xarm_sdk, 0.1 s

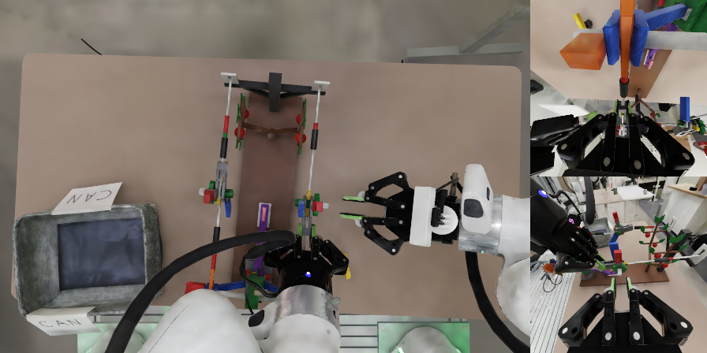R 414 -143 225, 10 87 -49, 99 -10 2, 26. L 370 -67 211, 48 -9 -87, 12 99 -4, 18. Camera 455 -8 852, 2 2 -100, -1 -100 -2
right.set_servo_cartesian([414.1, -142.5, 224.6, 177.4, -60.6, 86.4])
right.set_gripper_position(248)
left.set_servo_cartesian([369.8, -66.6, 211.2, -177.3, 29.3, 174.7])
left.set_gripper_position(172)

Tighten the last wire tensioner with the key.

right.set_servo_cartesian([411.2, -150.5, 225.0, 182.3, -60.0, 79.4])
right.set_gripper_position(646)
left.set_servo_cartesian([369.8, -66.6, 211.1, -177.3, 29.4, 174.7])
left.set_gripper_position(3)
